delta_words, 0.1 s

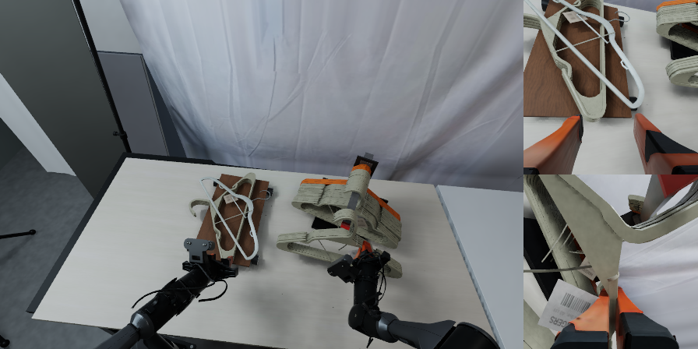R 328 765 383, 28 15 95, 45 -89 1, 4. L -105 796 353, 33 66 68, 94 -25 -22, 50. Camera 946, 2 75 66, 100 -2 0

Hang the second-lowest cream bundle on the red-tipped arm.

R right 14 down 16 away 35 cw 1 close 4 L right 0 tipaway 0 close 1
